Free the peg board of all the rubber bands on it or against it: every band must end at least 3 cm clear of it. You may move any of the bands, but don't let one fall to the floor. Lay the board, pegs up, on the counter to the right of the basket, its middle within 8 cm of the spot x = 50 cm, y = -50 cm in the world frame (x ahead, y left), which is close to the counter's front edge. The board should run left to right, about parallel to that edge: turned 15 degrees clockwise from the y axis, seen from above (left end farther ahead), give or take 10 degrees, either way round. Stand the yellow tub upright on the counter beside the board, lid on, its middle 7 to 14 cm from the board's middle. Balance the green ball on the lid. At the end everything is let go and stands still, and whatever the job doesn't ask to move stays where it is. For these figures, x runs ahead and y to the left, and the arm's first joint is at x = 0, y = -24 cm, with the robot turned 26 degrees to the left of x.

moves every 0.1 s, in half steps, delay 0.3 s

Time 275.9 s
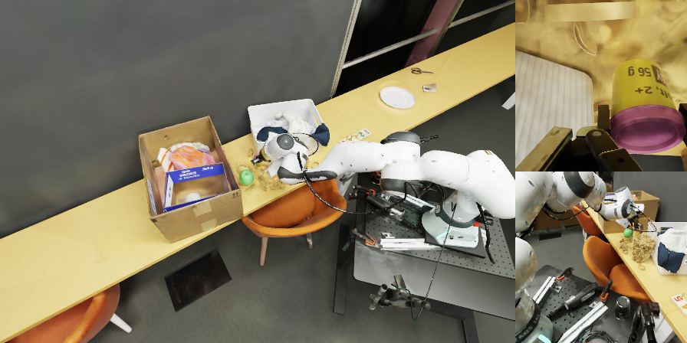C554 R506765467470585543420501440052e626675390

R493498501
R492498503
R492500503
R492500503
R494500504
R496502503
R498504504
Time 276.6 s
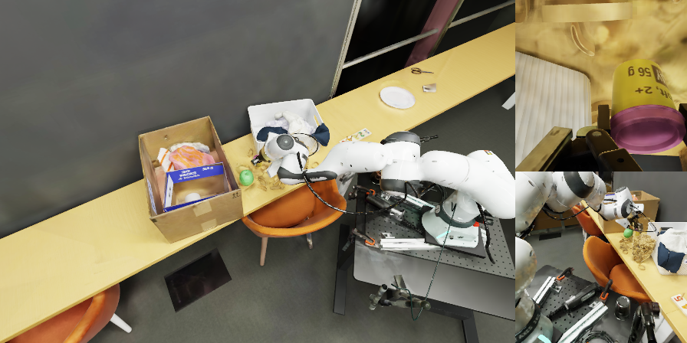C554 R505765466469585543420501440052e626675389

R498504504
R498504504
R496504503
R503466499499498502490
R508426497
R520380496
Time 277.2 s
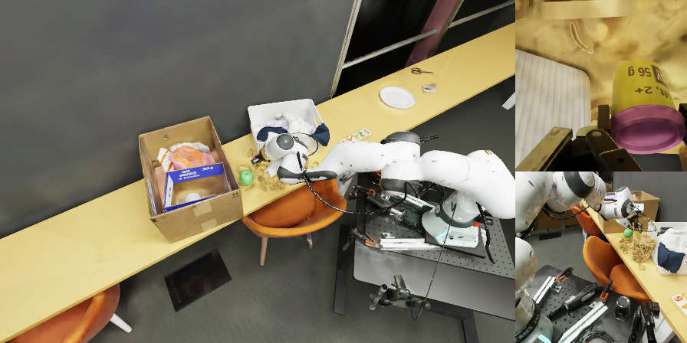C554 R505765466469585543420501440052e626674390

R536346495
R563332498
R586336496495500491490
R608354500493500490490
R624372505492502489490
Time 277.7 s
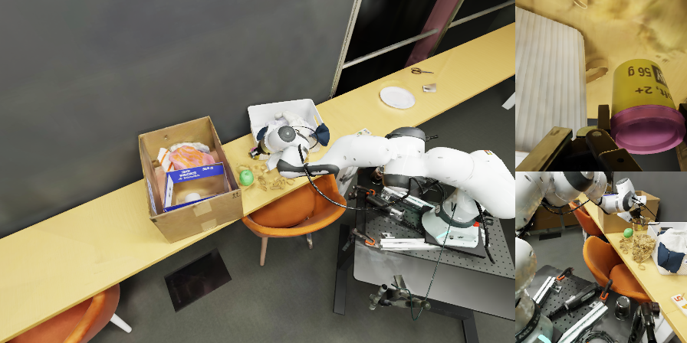C554 R502753468465583544421499439052e627670390

R632402511492502489490
R635422513492504489490
R633446513492504489490
R626462513493504492490
R622470513493502492490
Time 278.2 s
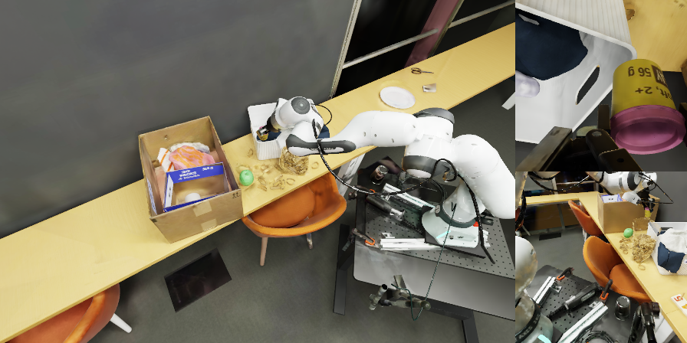C554 R513721476465582545420499439052e635646388

R598480502494502495490
R595484505493502497490
R595486509495502497490
R602488517
R584492509
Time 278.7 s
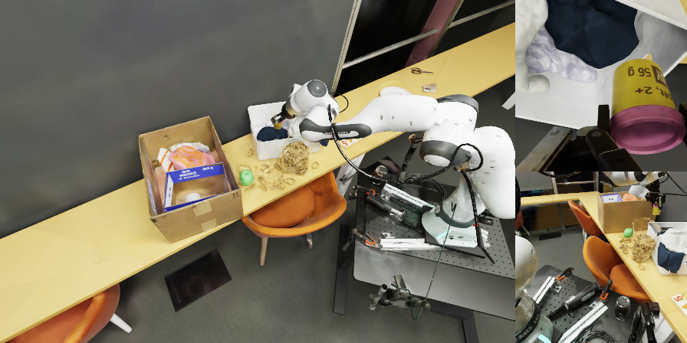C554 R529713484469584545419501442052e643635388

R587494512494500499490
R590496516494502499490
R597498523
R603500530496502500490
R606502532496502500490
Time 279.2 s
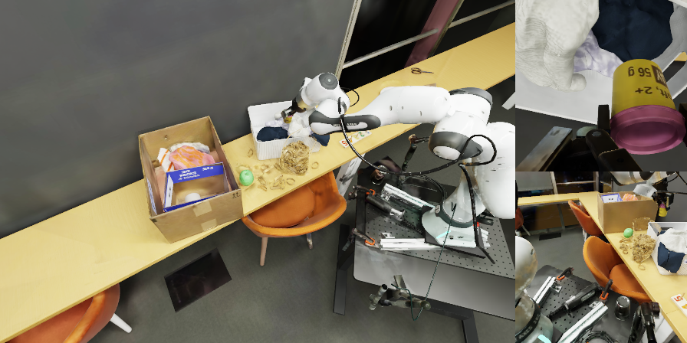C554 R542710492471584546417502444052e649629390

R605502529496502500490
R604506527495502502490
R603508526495502502490
R602510523495502502490
R600512522495502502490
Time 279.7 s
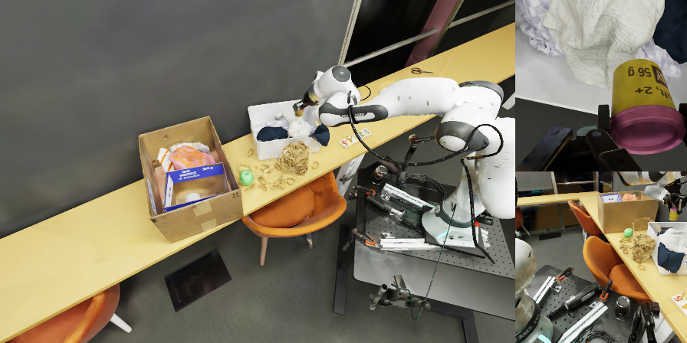C554 R556710503473584547415502447052e654625393

R596516521495502502490
R594518520494502504490
R593522519494502504490
R589526517493502506490
R587528516493502506490
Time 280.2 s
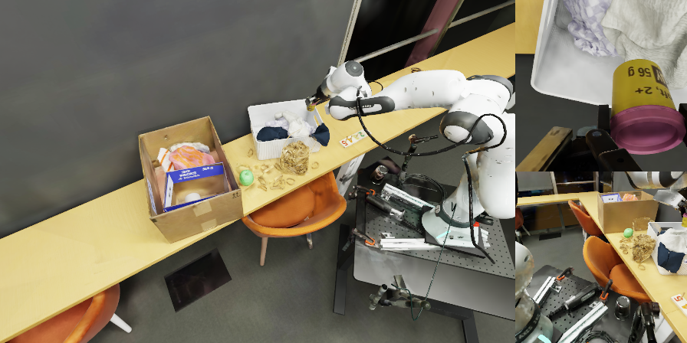C554 R571711513475584548414503450052e658622396

R585532516493502506490
R584536515493502506490
R582536514493502506490
R580542513493502506490
R577548514496502505490
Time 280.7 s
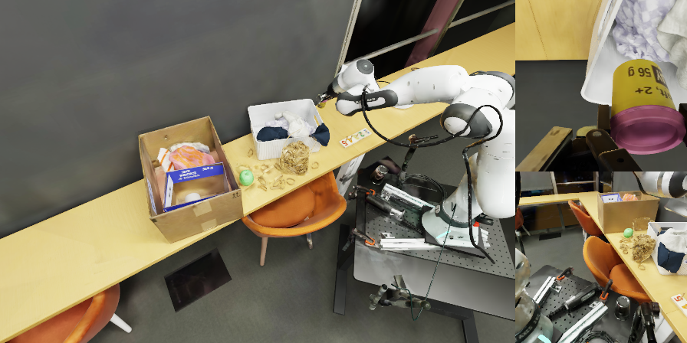C554 R588716524477584549412504453052e662622402

R575552515496502505490
R571562513
R567570513
R564574514
R559580515499502502490
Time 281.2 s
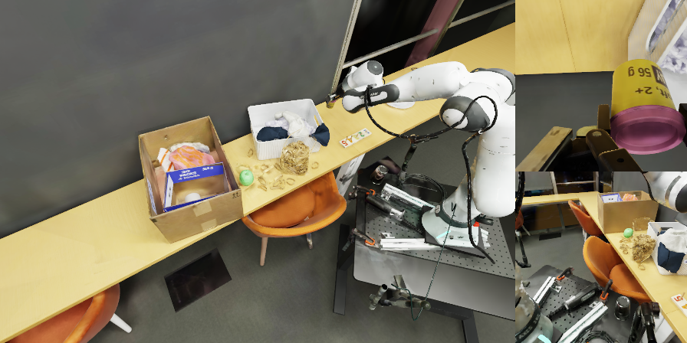C554 R602723532478585548411502455052e665623408

R556584513
R553586509
R551588508
R550588510
R550586512499502502490
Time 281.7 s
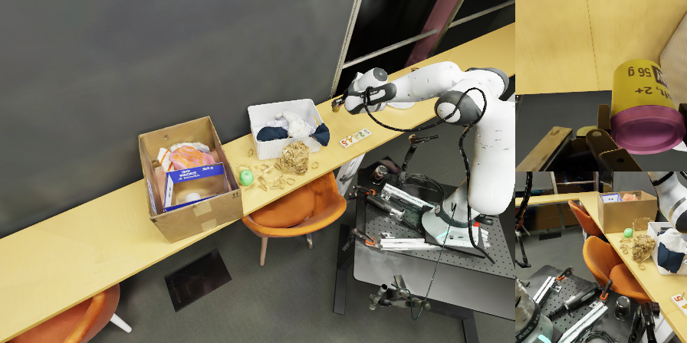C554 R612734538477585548410501456052e667626416

R549586514
R545584517
R544584519
R536586517
R527584513502502501490
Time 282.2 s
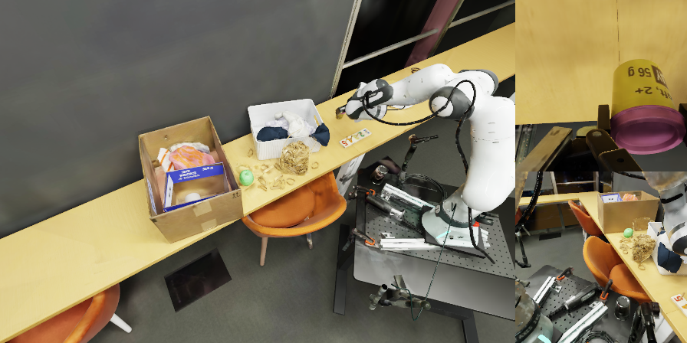C554 R623752542477585547410500456052e670633428

R519576507
R512566503
R505550498
R502540496
R500532496
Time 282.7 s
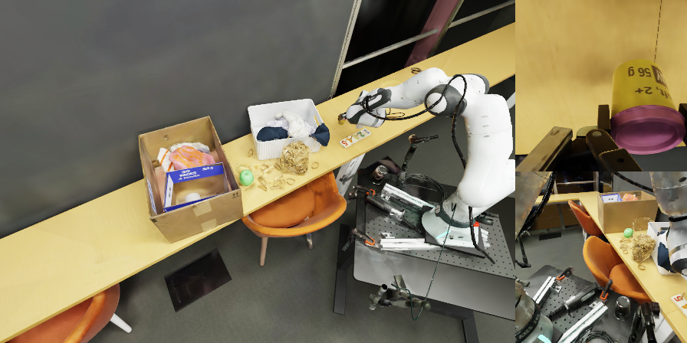C554 R630766546477585547410500457052e674641438

R499528493
R500528491
R501526489
R501526489
R501520489
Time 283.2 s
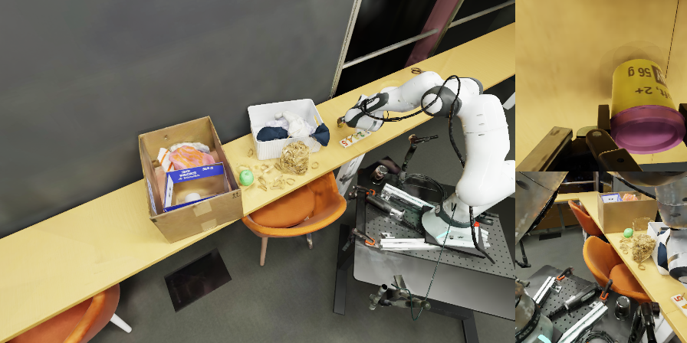C554 R631773547477585548409499458052e675646442

R501518489
R499518488
R499514488
R499510488
R501508489
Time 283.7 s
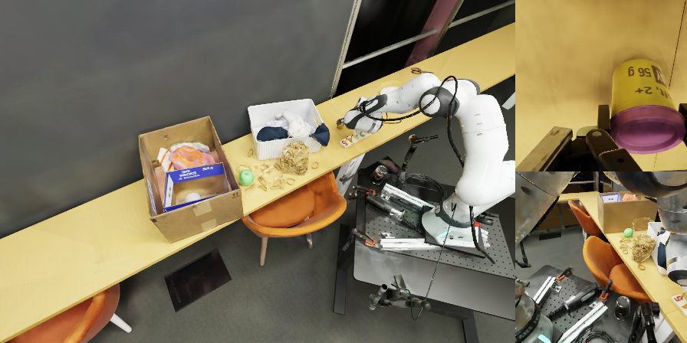C554 R631776547477585548409499458052e675648443

R501506487
R501508487
R501508487
R501506487
R501506487
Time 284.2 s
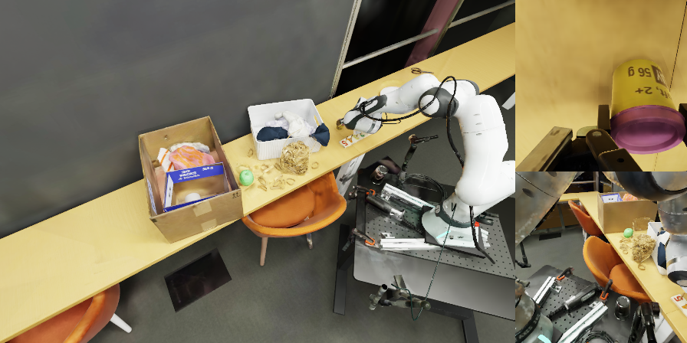C554 R631777547477585548409499458052e675649444

R502506486
R504506486
R503506488
R503506488
R503506488
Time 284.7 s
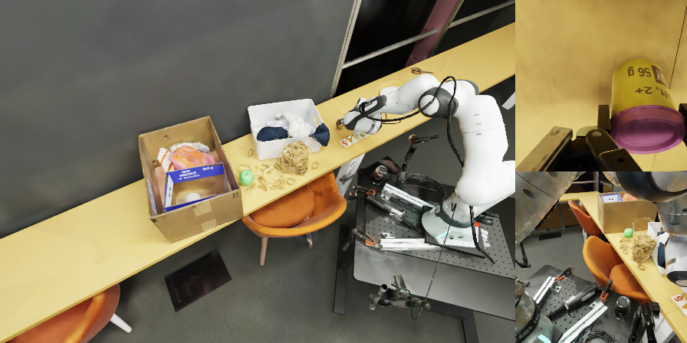C554 R631777547477584549410500457052e675649444

R503506488
R503506488496502498521
R503506488496502498521
R502506490496502498521
R501498498498500499513
R497486512502502501505
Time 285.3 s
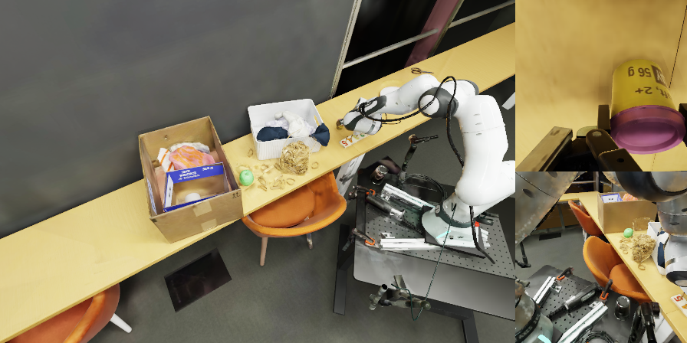C554 R631777547477584549410501457052e675649444

R497484516
R495484515
R494486513
R494490508
R496496505
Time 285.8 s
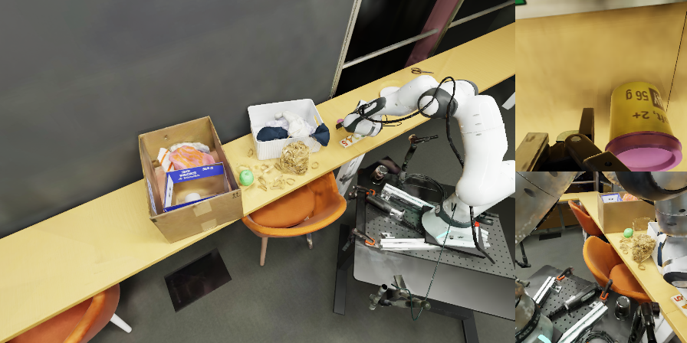C554 R632779544478585548410501457072e674649443

hold
hold
R501462489
R501424483
R486382463498496499509
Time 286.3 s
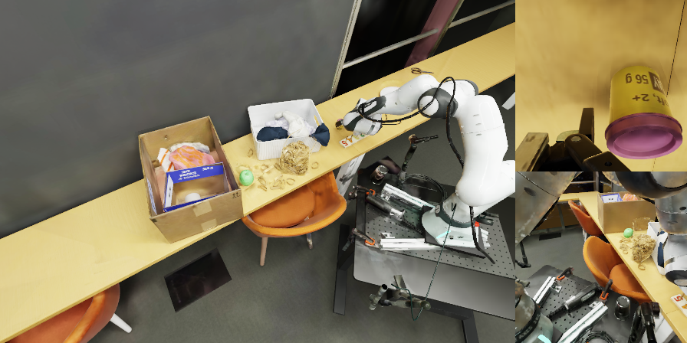C554 R631777546478585548409500458072e674648442

R474358442496494498509
R464348421495492497506
R458350410495492497500
R458356405495492497500
R463364405495492497500
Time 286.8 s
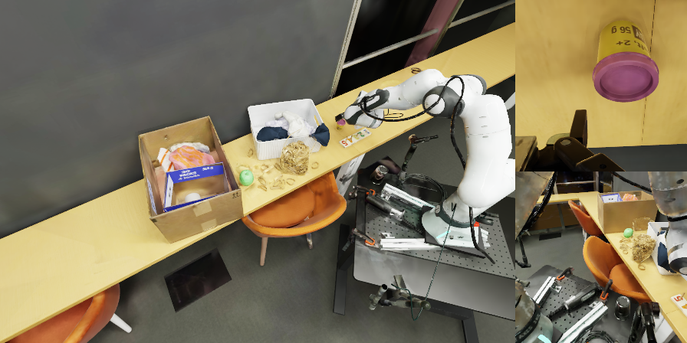C554 R627762545477584548410501456081e673640435

R462376407495492496508
R461386409495490496508
R456406411497490496506
R452422414497488496500
R450442419500488496500
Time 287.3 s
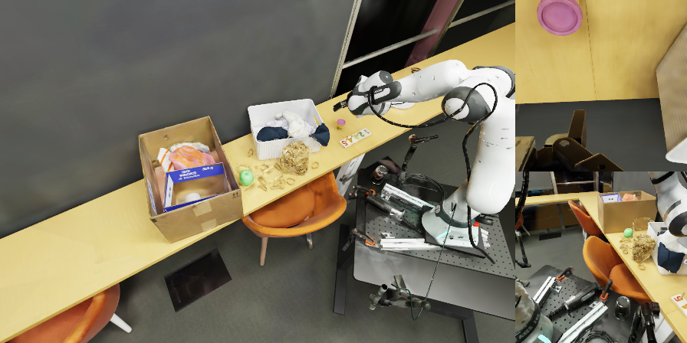C554 R616736533475585546412499453083e671623416

R449456425500490496500
R447464429500490496500
R461478446502490496500
R458482447502490496500
R455484446502490496500
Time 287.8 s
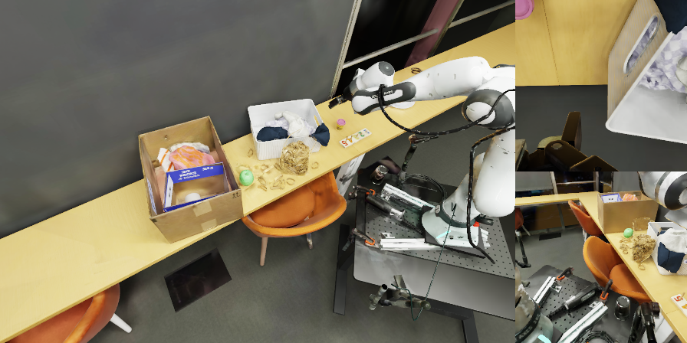C554 R604719520472586543415498448089e674615403

R444482441503488495500
R458486454502490496500
R454490452504490497500
R450492452504490497500
R440492448504488495500
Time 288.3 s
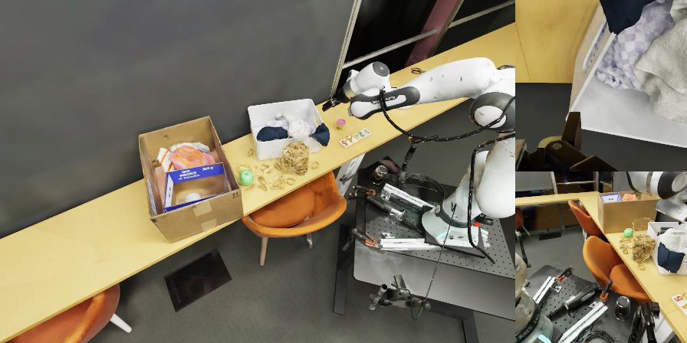C554 R592715508470586541417498444089e675614398

R430494441504488497500
R426494441504488497500
R424496445504488497500
R423500448506488496500
R420506449506488496500
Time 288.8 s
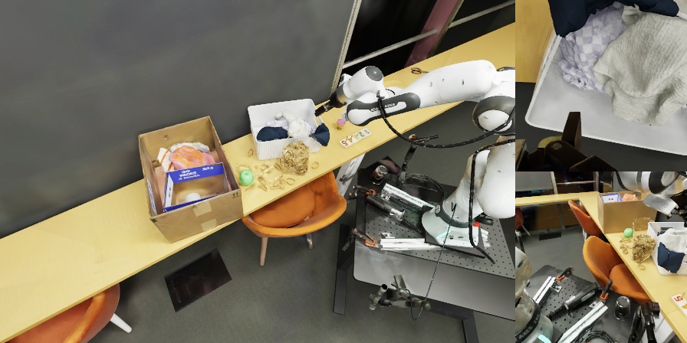C554 R581714498468586540420498440089e674613395

R416512452506488496500
R414518453506488496500
R412522457507488494500
R411524459509488495500
R409528458509488495500
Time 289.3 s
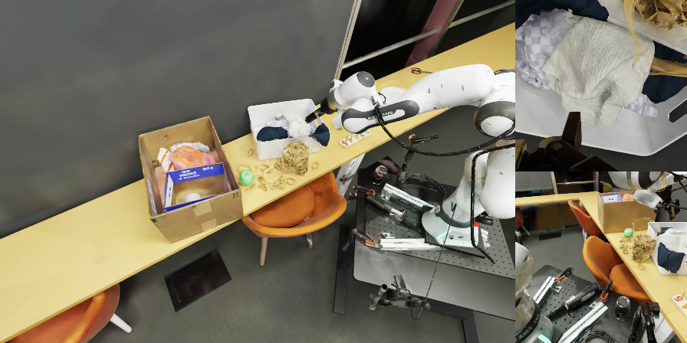C554 R568712486465586537423496436089e671614392

R408530457508488497500
R408530457508488497500
R409534459508488497500
R409536459508488497500
R409538459507488499500
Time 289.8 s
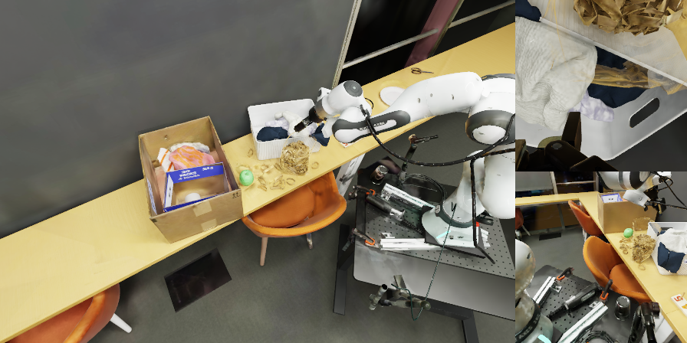C554 R555715476463586536427497432089e666616390

R407542459507490499500
R407544459507490499500
R406546460509490500500
R406552460509490500500
R406556460508490502500
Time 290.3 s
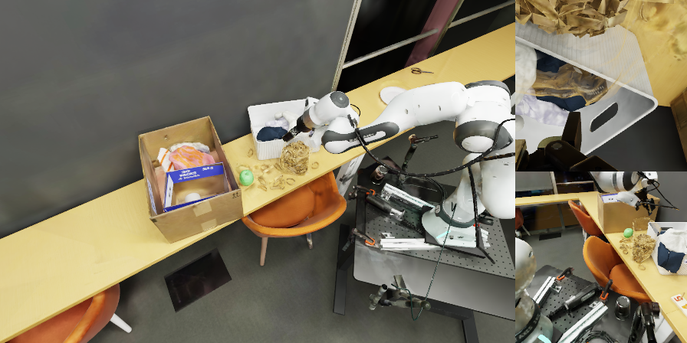C554 R539719464461585535431497428089e657622388

R408560461508490502500
R409566464508490502500
R408570466509490504500
R409572468509490504500
R411578469508490506500
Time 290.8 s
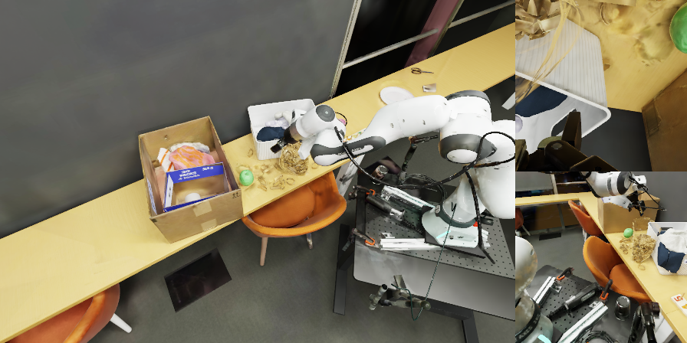C554 R526726455459585534434499425089e648629385

R412584472508492506500
R415588474507492508500
R420594478509492509500
R423600480509492509500
R429602482509494509500
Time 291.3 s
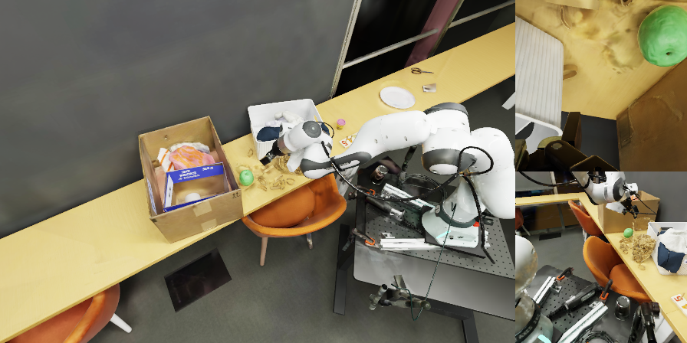C554 R514736447457584534437500422089e639639383

R442580491507494508500
R451574497506496507500
R459568503506496507500
R463564503506496507500
R467562504506496507500
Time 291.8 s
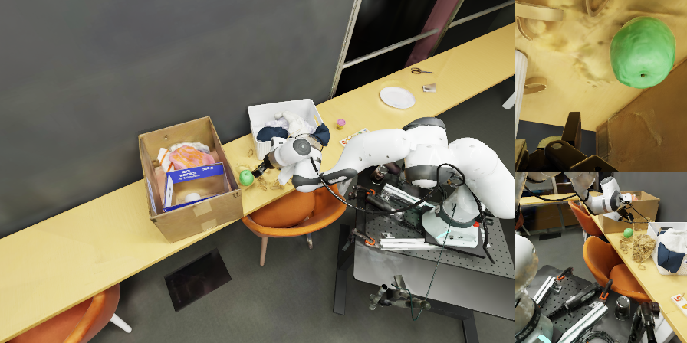C554 R504750442454581536439500421089e632652382

R471558504506496507500
R473552505504498506500
R478546505504498506500
R479542503504496506500
R483538503504496506500
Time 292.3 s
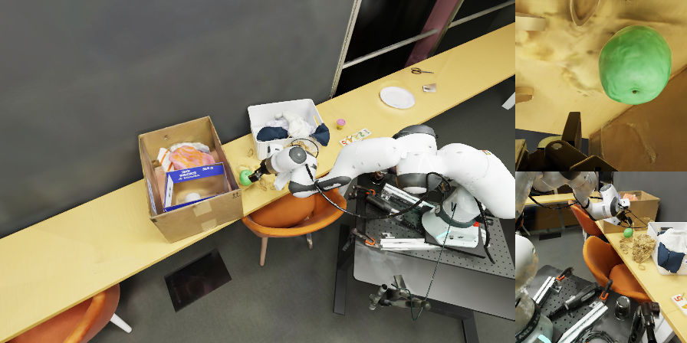C554 R500757441453580537439500421089e629659382

R483538503505496504500
R485540504503498504500
R486538502503498504500
R488534503
R489532504
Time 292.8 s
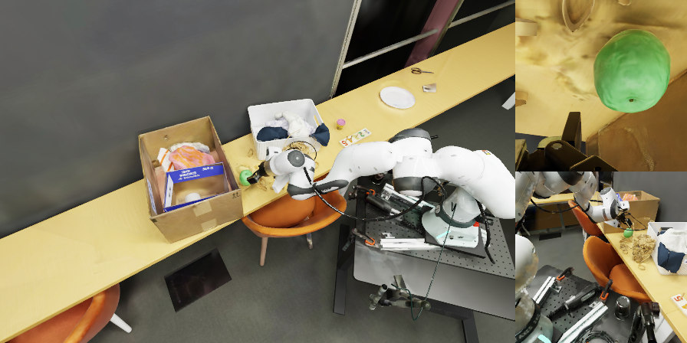C554 R499760441452579537439501421089e627663382

R491528505
R493526506
R494526504
R494524504
R494518504
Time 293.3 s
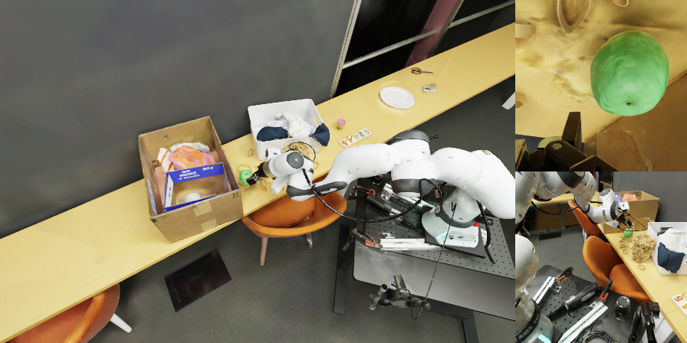C554 R498762441452579538439501421089e627665382

R496508505
R497500505
R498494504
R499494502
hold
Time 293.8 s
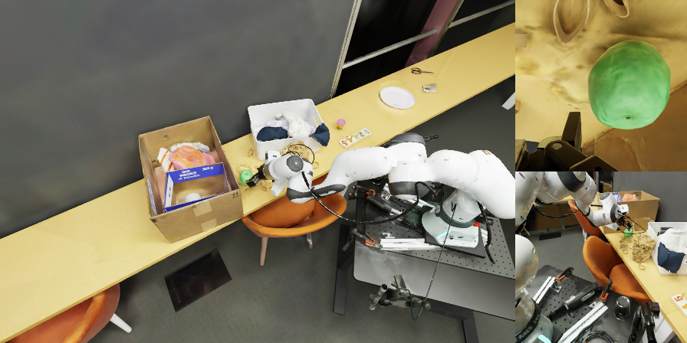C554 R497766441451578538440501420089e626668382

R504500497
R504502495
R504502495
R504502495
R504502497
R505500498
R504500500
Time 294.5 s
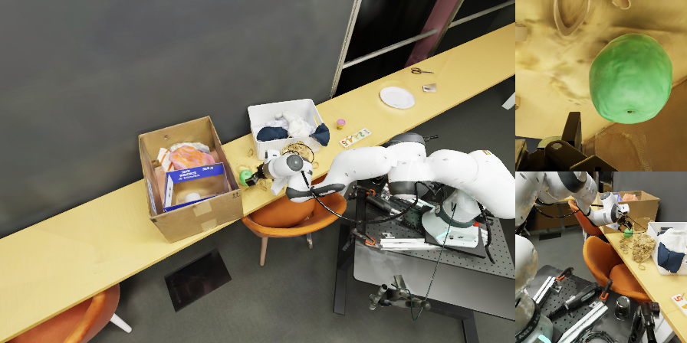C554 R496765442450578538440500420089e626669382

R504500500
R504500500
R493524510
R482550520
R471570528
R458576533
R450574532
R448562526503496504500
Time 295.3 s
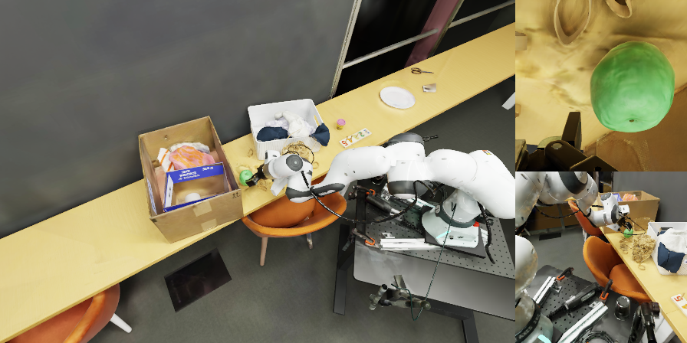C554 R497768442451579537439500421089e626671384

R451552519503496504500
R460534510503496504500
R468520503
R476512495
R481508493
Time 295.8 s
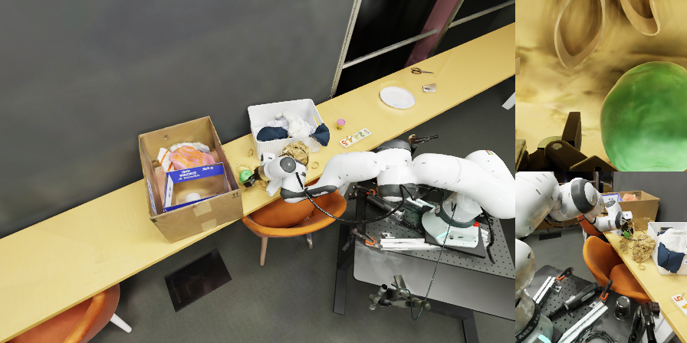C554 R493778448452579537439500421089e625685390

R486506493502498501460
R489508495502498501460
R491506496502498501460
R493502497502498501460
R495502497502500501460
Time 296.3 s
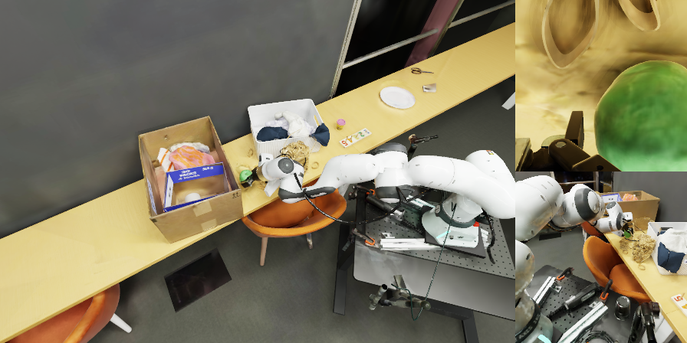C554 R490780448451578537439500420081e625691392

R498502499502500501460
R500502500501500498460
hold
hold
hold
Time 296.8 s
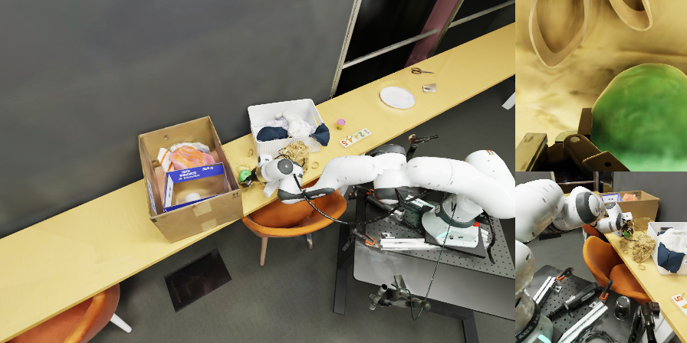C554 R489780448450578537440500420073e626694392

hold
R511466494
R521428488
R525416485
R526408481
R528430482
R527454484
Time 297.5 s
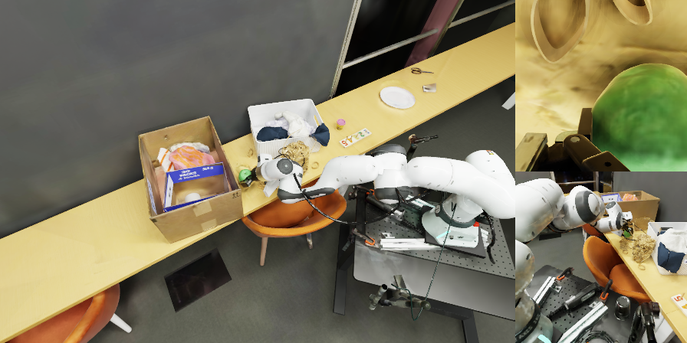C554 R489778448450578538440500420073e625692392

R526474488
R523482489
R518482491
R514480489
R517484492
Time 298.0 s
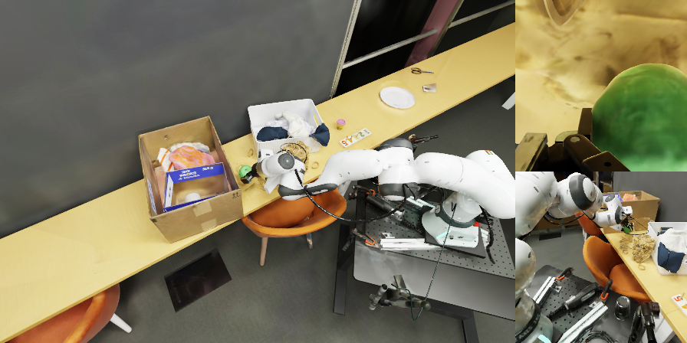C554 R490771447451578538439501421073e625682389

R521496497
R527512504
R527526508
R520530509
R511522505
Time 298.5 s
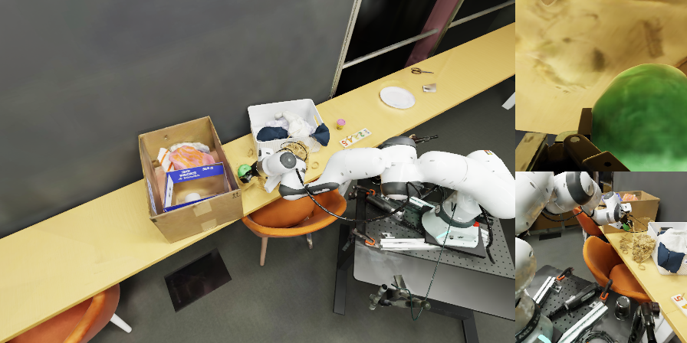C554 R489765445448577538441499419073e625678387

R501512503
R494502499
R492498498
R491498500
R491498500
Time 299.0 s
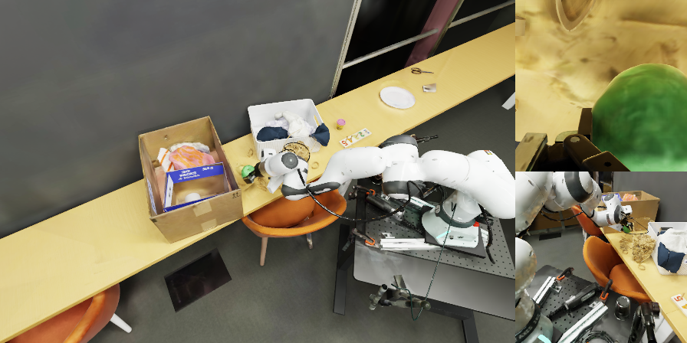C554 R493768446451579538440501420073e625676387

R493498501
R493498501
R495500502
R496502503
R496504503
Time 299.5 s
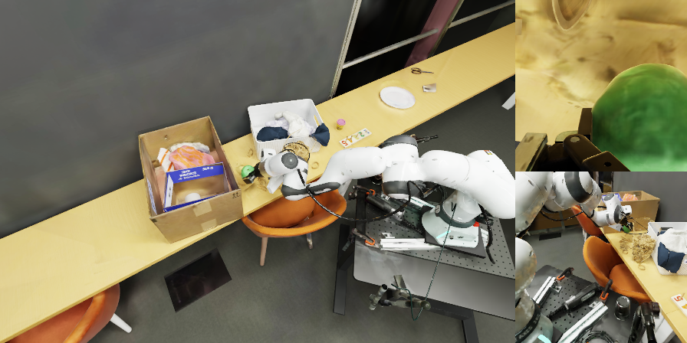C554 R493768445451578538440501420073e625676387

R498506504
R498506504
R498506504
R499504502
hold
hold
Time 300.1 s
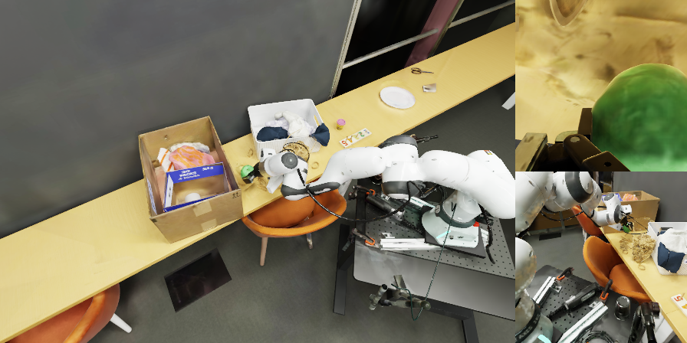C554 R492768445450578537440500420073e625676387

hold
hold
R508460497
R515422496
R527378495500498500490
R543346494
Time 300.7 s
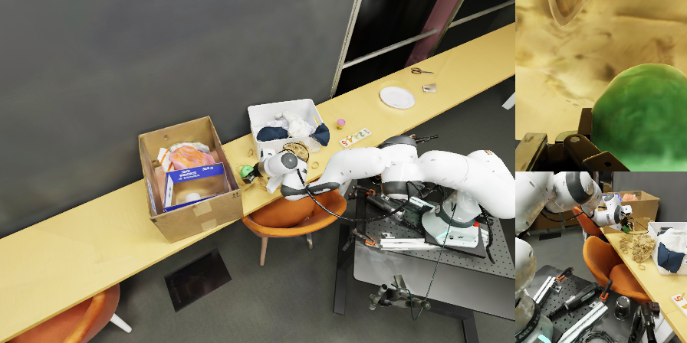C554 R492768446450578538440500420073e625676387

R568334496
R586338496497500492490
R608354504495502491490
R622368513495504491490
R632394524495506491490
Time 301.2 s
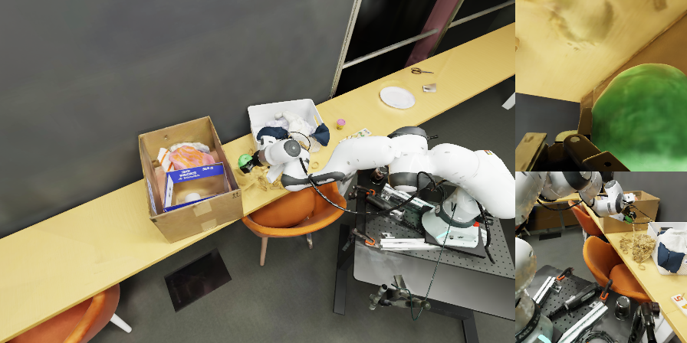C554 R491746448446575538441499419073e628663387

R636414530495506491490
R632438533495506491490
R626456532497506492490
R621466534496506494490
R598478522495506496490
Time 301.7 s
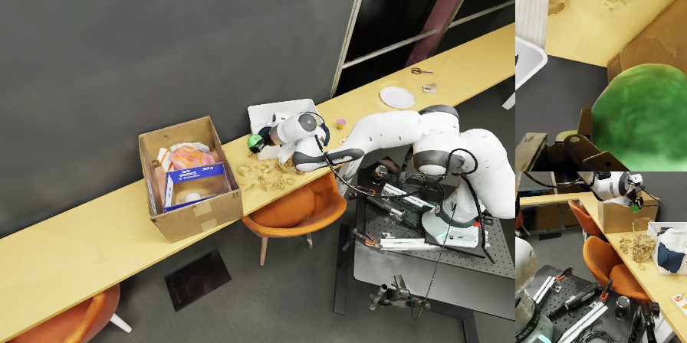C554 R502723455447576539440500420073e637642387

R596482525495506497490
R596484531496506498490
R602482541496506498490
R583486530
R585488531
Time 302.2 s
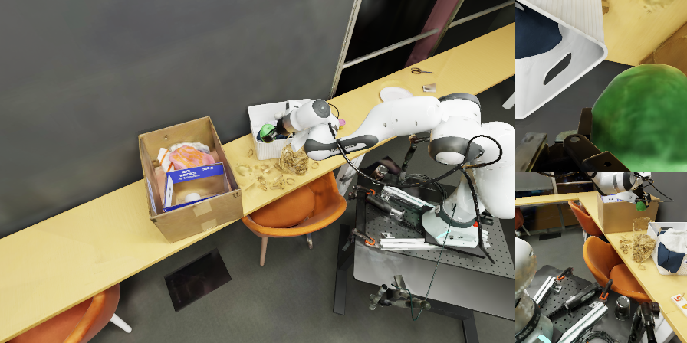C554 R518715464452577541436501423073e646631388

R586492534499504502490
R592494539
R598496546498506504490
R601496547496506503490
R601496547496508503490
